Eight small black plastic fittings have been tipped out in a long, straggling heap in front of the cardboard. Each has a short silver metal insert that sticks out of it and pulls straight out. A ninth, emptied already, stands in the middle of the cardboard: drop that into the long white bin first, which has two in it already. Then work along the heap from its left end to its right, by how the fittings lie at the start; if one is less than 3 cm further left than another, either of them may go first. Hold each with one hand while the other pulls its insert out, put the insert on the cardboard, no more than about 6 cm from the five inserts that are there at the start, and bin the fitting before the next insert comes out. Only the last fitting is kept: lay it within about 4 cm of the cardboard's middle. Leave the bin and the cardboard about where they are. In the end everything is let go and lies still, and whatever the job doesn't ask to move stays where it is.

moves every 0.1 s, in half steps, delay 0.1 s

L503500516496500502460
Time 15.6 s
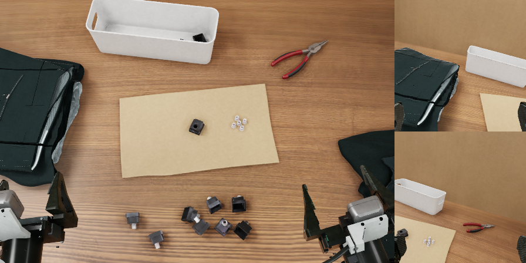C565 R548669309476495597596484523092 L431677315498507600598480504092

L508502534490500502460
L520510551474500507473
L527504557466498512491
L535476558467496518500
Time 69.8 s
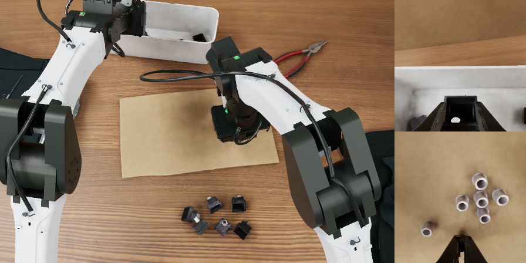C565 R518723350500600498598501519007 L463701416514569571598499482026

hold
hold
R500500500500500500514 L502500500500500500522
R500500500500500500512 L502500500500500500522
R500500500500500500508 L502500500500500500518
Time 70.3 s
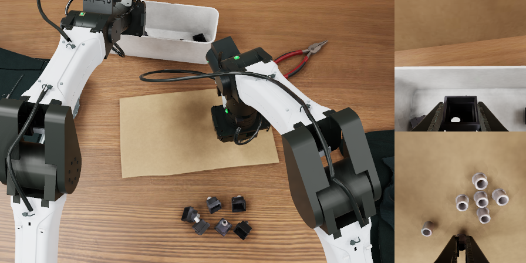C565 R518723350500600498598501519018 L463701416513569572598499482045

hold
hold
hold
L502482500
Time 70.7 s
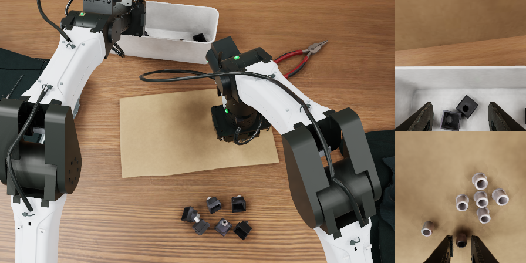C565 R518723350500600498598501519018 L463701416513569571598499482046

L502462500
R500484500 L501448476
R500468500 L500444456
R498450504 L499446426498504504500
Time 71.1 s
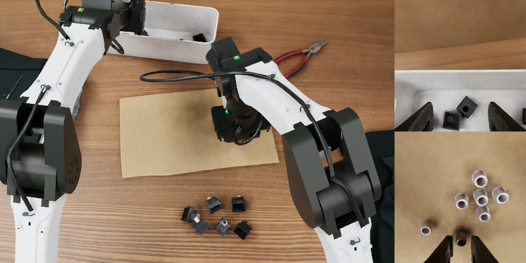C565 R518723349501600497598500519018 L463699415513570570598499483046

R493432516508500502500 L500428414500508506500
R485418529513498511505 L502420408501518514500
R482412533513498517505 L508428406499526520500
R477408529509494532500 L513448399493534526500
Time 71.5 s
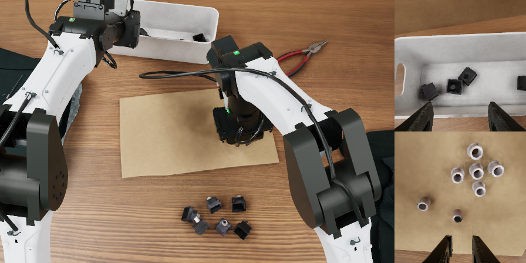C565 R519720346502600491598499519021 L461695403512573567598503479046

R471402529508490546500 L515464395487540531500
R465398528507486556500 L517470395485544531500
R457396524507484562500 L515470397487546531500
R451396522509482566500 L517470397489548529500
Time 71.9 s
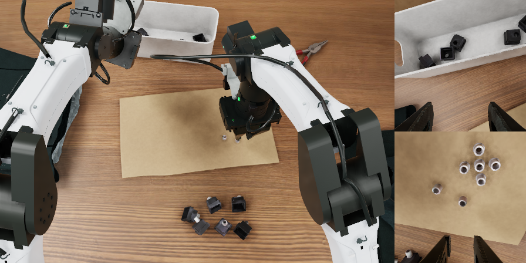C565 R519712348484598486596519522022 L462692387512582556590516458046

R447396518509482568500 L519470395489550527500
R445396517509482568500 L521474395487552525500
R443396517511484570500 L523476395487552523500
R441400517511484568500 L525480395487554521500
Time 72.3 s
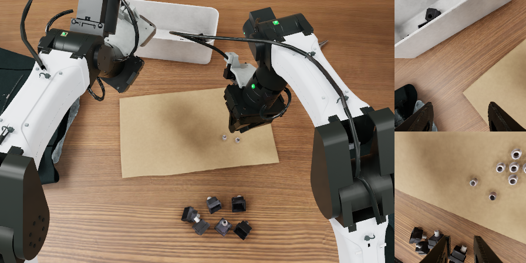C565 R515705348462590481587542525022 L463691374511588546577522440046

R443406513511484568500 L527484393487554519500
R445412515511488558500 L529486393487556515500
R449424512508490546500 L529488393487556513500
R459442514510494534500 L531492392484556511500
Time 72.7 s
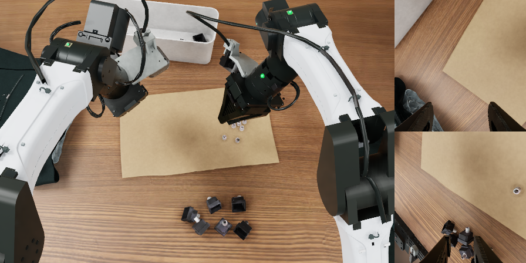C565 R509694348439577479570564531022 L466691358511594533553523418046

R471460513509496524500 L533494392484556509500
R478472511507498516500 L537498392484556507500
R482476511507500512500 L537500392484556505500
R484476511506500510500 L539502392484556503500
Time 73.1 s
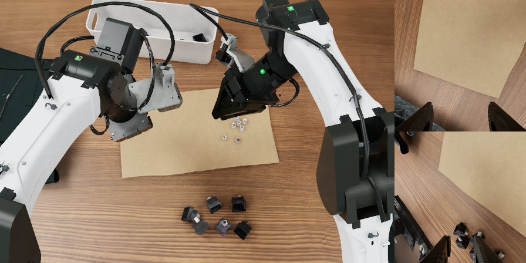C565 R507692348435573479566568532022 L471693344511597521528517405046

R484476509504500510500 L539504394482556501500
R486478511506500508500 L541508394482556499500
R490484508504500506500 L543512396482556497500
R496492504 L543518398482554495500
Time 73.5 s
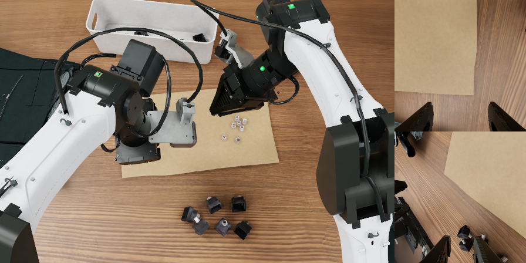C565 R506690349433571480564569533022 L476695333511599511504510401046

R498496502 L543522398482552493500
L544532404484544493500
L542534412486534491500
L531522434490522490500
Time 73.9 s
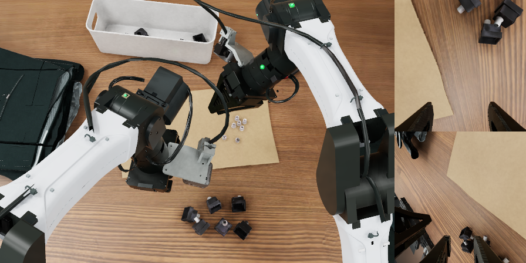C565 R505689349432571480563570533022 L484702319512599498477501403046

L522522447492512492500
L518526457494506492500
L516530455492504494500
L512528457492502496500
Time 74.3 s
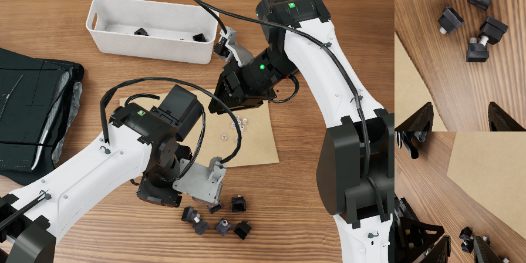C565 R505689349432571480563570533022 L487706317513599498472502404046

L508522460490500496500
L504522462490500496500
L502524466490498498500
L500526466488498499500
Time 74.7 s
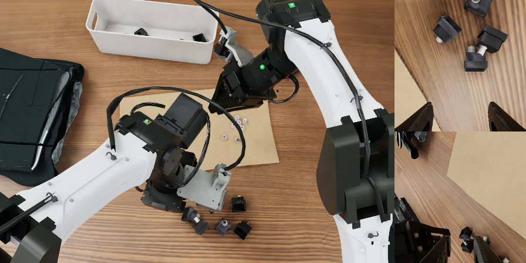C565 R505689349432571480563570533022 L489708315514599499470503405046

L500528466488498499500
L498530464488498499500
L500528464488498499500
L498522464488498499500
